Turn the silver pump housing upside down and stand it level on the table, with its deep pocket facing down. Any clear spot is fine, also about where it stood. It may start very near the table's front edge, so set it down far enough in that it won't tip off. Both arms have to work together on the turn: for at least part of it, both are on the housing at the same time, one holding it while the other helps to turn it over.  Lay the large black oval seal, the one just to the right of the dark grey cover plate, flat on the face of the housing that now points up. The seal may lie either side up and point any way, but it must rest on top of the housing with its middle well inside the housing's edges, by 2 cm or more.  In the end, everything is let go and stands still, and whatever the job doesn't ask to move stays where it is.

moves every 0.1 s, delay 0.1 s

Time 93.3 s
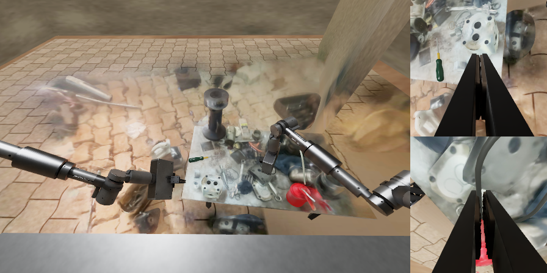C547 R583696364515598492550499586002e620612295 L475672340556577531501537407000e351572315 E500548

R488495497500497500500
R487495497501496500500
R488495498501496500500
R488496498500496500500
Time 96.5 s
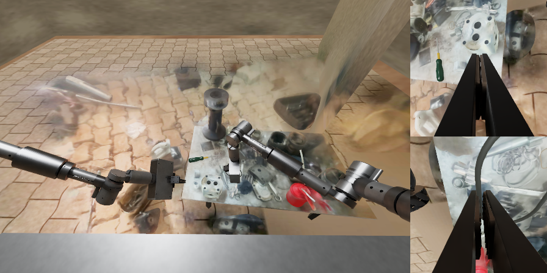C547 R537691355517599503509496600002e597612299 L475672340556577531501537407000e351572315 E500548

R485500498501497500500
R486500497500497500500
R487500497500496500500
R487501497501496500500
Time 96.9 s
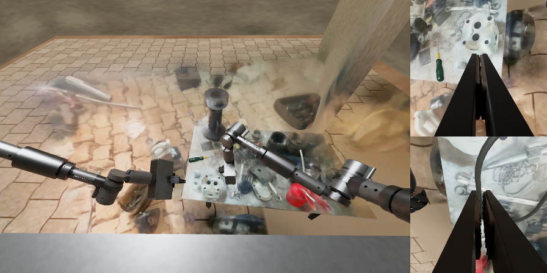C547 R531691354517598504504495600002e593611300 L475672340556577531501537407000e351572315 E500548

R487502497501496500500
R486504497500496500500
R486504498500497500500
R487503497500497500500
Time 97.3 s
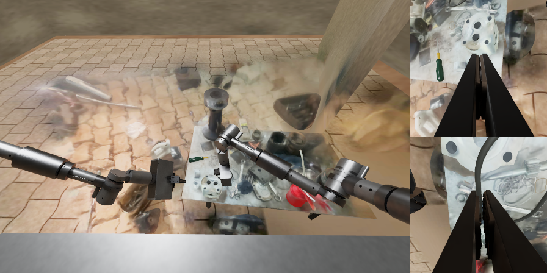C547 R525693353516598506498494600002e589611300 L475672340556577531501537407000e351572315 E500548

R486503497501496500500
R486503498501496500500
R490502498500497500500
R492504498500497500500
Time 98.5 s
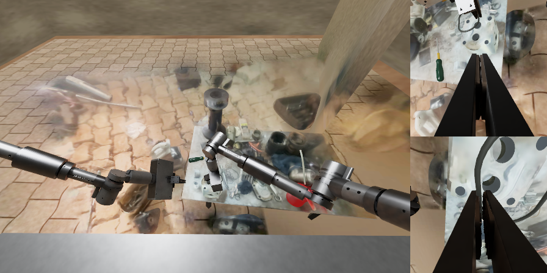C547 R515699351516598509486493599002e579610297 L475672340556577531501537407000e351572315 E500548

R498503499
R498504500
R498504500
R498504500e495502494
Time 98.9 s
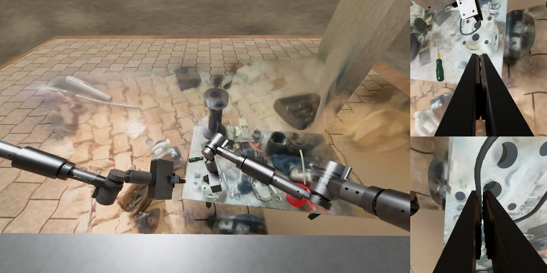C547 R514701351516598509486493599002e578610297 L475672340556577531501537407000e351572315 E500548

R499504500e495502494
R498503500500499500500
R498504499
R499504499
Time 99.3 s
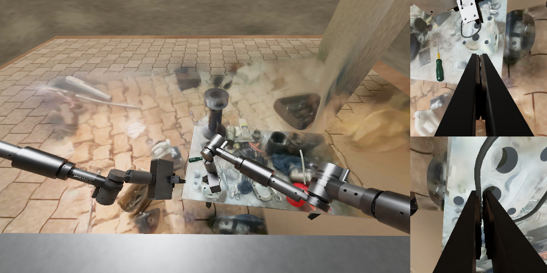C547 R513702351516598509485493599002e576610296 L475672340556577531501537407000e351572315 E500548

R499502500
R500503500
R500504500
R500504500
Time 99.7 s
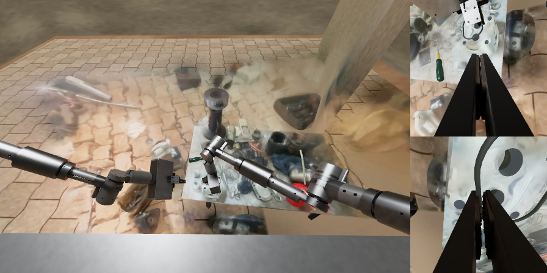C547 R513704351516598509485493599002e576610296 L475672340556577531501537407000e351572315 E500548

R500502500
R499501500
Re496502494
Re497502494
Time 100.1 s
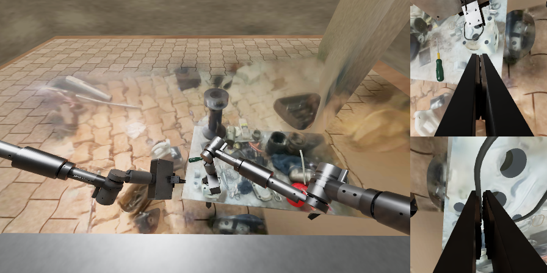C547 R513704351516598510485493599002e575610295 L475672340556577531501537407000e351572315 E500548

hold
hold
hold
hold
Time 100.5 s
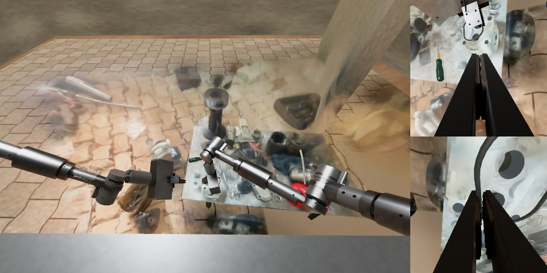C547 R513704351516598510484493599002e575610294 L475672340556577531501537407000e351572315 E500548

R501500500500500500520
R500500500500500500520
R500500500500500500507
hold
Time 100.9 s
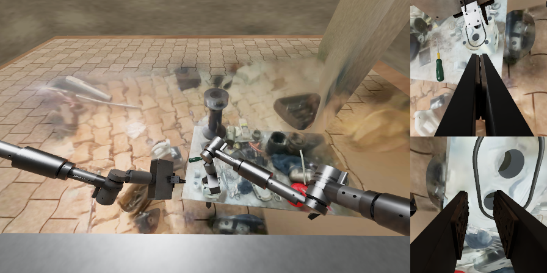C547 R513704351516598510485493599022e575610294 L475672340556577531501537407000e351572315 E500548

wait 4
R500498500
R500497500
R500492500
R501487499
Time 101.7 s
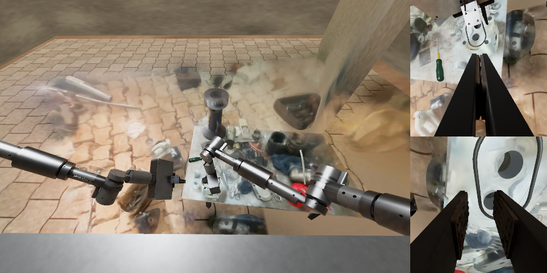C547 R513703351516598510485493599022e575611294 L475672340556577531501537407000e351572315 E500548

R501488499
R502489499
R503487498
R503487497
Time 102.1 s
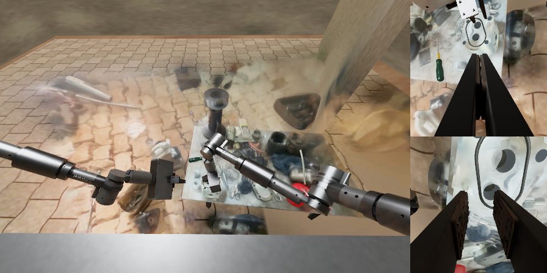C547 R513697350516598510484493598022e577611294 L475672340556577531501537407000e351572315 E500548

R503487498
R503487498
R502492498
R503492498
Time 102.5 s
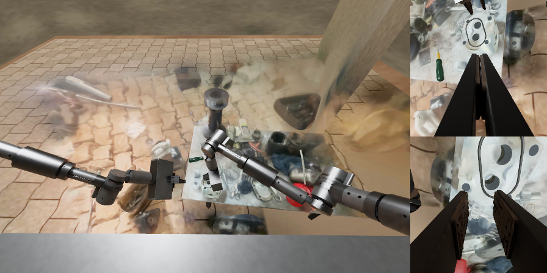C547 R514692349516598510484493598022e579612294 L475672340556577531501537407000e351572315 E500548

R504489497
R505488496e504504495
R504488496e504503495
R503487496
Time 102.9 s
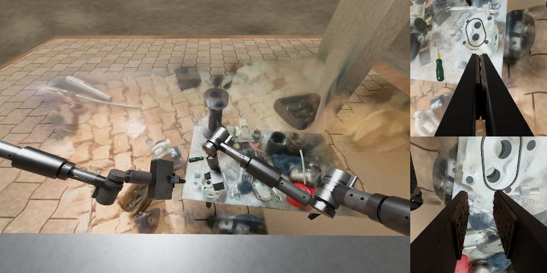C547 R516687348516598510484493598022e581613293 L475672340556577531501537407000e351572315 E500548

R504487496
R503493498
R503493497
R504489496
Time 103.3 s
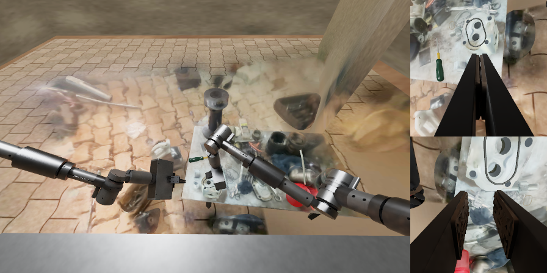C547 R517683346516598510484493598022e583614293 L475672340556577531501537407000e351572315 E500548

R504487496
R504490497
R502494498
R502496499
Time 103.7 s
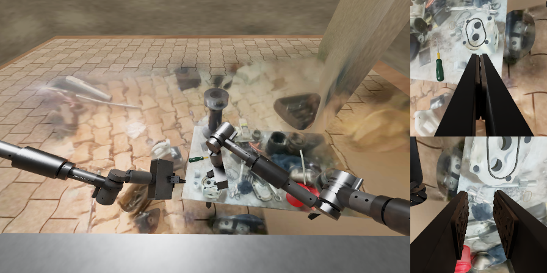C547 R519679345516598510484493598022e584614293 L475672340556577531501537407000e351572315 E500548

R501498500
hold
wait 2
R503502504500499501500
R507504508501499502500
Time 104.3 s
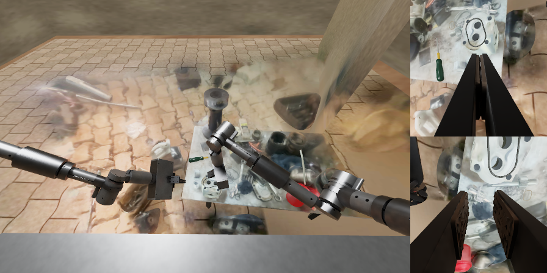C547 R519679345515598510484493598022e586614293 L475672340556577531501537407000e351572315 E500548

R506502506
R506503506500500501495
R507504509500499502495
R509504510
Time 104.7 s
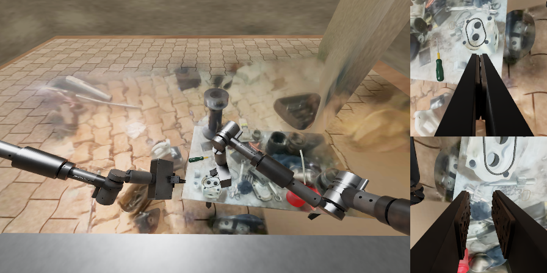C547 R522680349513599511483492598018e589615293 L475672340556577531501537407000e351572315 E500548

R510505510501499502500
R509505510501499503500
R509504510
R505502506
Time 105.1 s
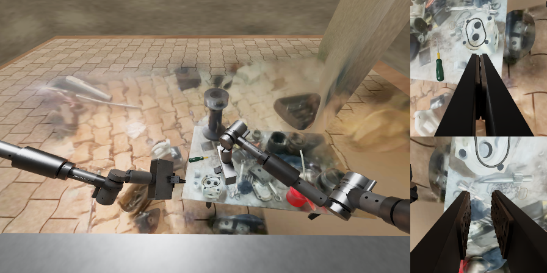C547 R526682352510599512482490598018e593615293 L475672340556577531501537407000e351572315 E500548

R505503506500499502495
R508504509500499503495
R510505511501500502500
R509505510501500502500
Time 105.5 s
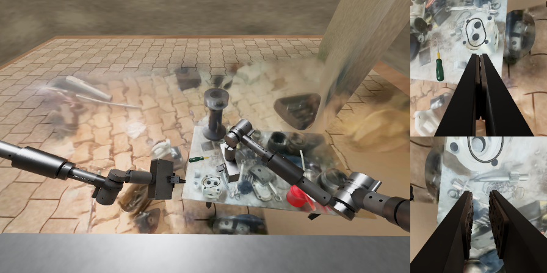C547 R528683356506599513482488598014e596615293 L475672340556577531501537407000e351572315 E500548

R509504510500499502500
R509504510500499502500
R509505510501499502500
R509505510501499502500
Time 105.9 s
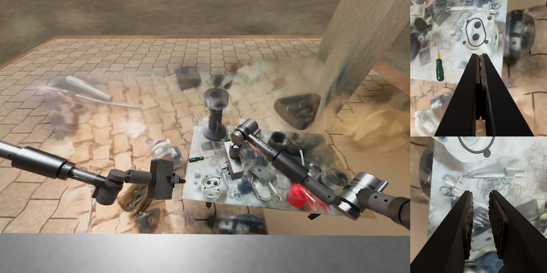C547 R532685360503599514480487597014e600615293 L475672340556577531501537407000e351572315 E500548

R509505510500500503500
R508504510500500503500
R509505510501499502500
R509505510501499502500
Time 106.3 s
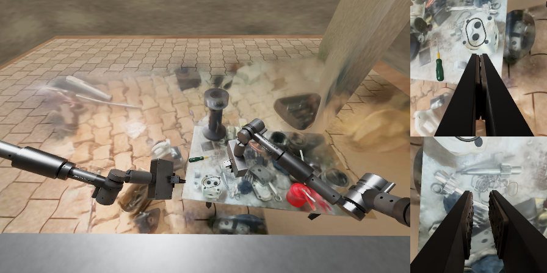C547 R535687365499599514480486597014e603615293 L475672340556577531501537407000e351572315 E500548

R509505510500499502500
R508505510500499502500
R509505510501499502500
R508504509501500502500
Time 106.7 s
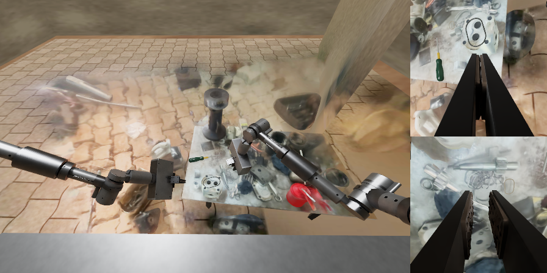C547 R539689369496599515479484596014e606615293 L475672340556577531501537407000e351572315 E500548

R506506509500500502495
R504508510500499503495
R503508510501499503500
R503509510501499503500
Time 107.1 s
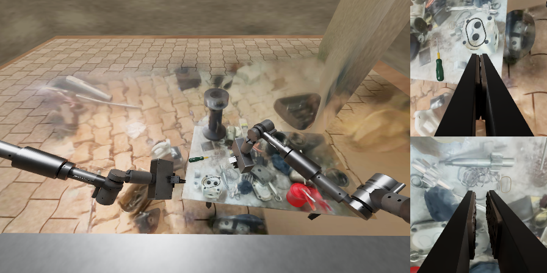C547 R541692373491598516479483596008e607615293 L475672340556577531501537407000e351572315 E500548

R504509510
R504508510500499502500
R502507508500499503500
R499508507501499503500
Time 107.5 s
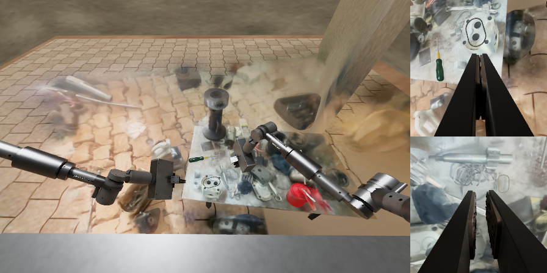C547 R543697377488598516478482596008e608614294 L475672340556577531501537407000e351572315 E500548

R498511507
R497512507500500502500
R496511507500499503500
R496510507
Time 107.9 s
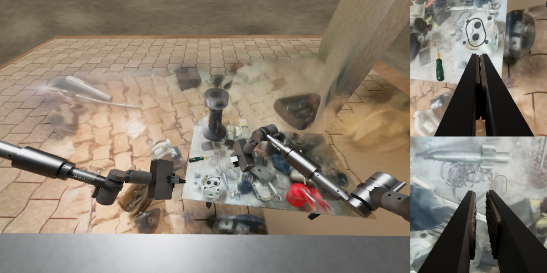C547 R542702380484597516477480595008e606614294 L475672340556577531501537407000e351572315 E500548

R496511507501499502500
R496512507
R498507504
R498507503500500501495
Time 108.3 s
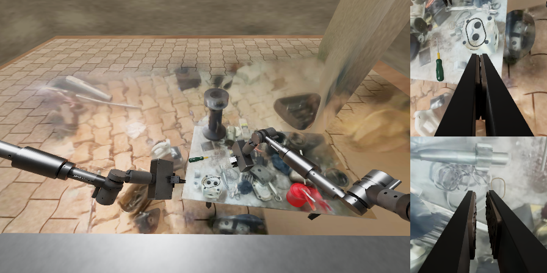C547 R541706382482597517477479595008e604613296 L475672340556577531501537407000e351572315 E500548

R496510504500500502495
R496512504
R496512504500499501500
R496512504
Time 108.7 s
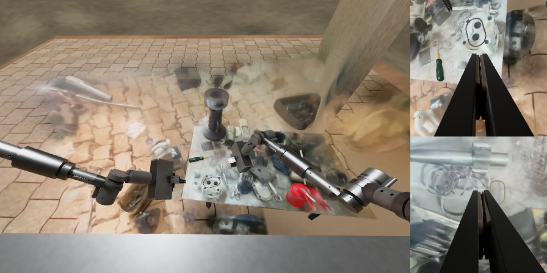C547 R539711384480597517477479595000e601613297 L475672340556577531501537407000e351572315 E500548

R496512504500500501500
R496512504
R496512503
R496512502
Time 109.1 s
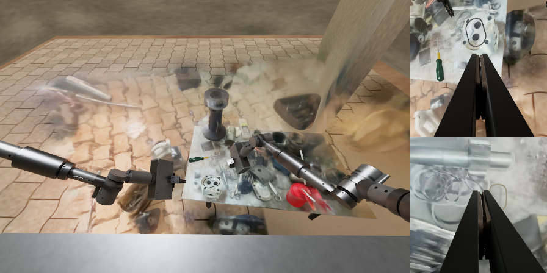C547 R538716386479596517477478595000e597611299 L475672340556577531501537407000e351572315 E500548

R496513502
R496512502
R495511502
R495508500
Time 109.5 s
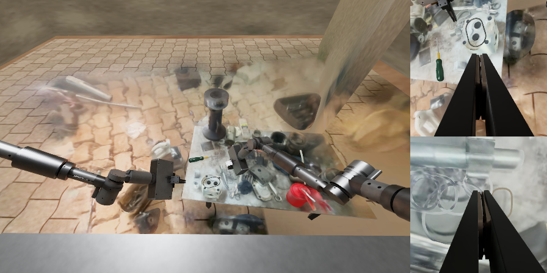C547 R537722387479596517477478595000e593610301 L475672340556577531501537407000e351572315 E500548

R494503499
R493501496
R491500495
R492501494
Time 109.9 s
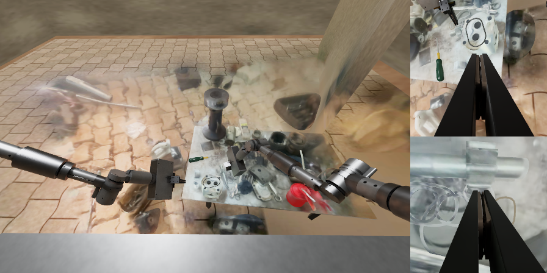C547 R534723386479596517477478595000e590609302 L475672340556577531501537407000e351572315 E500548

R492500494
R493500495
R494500496
R498497497
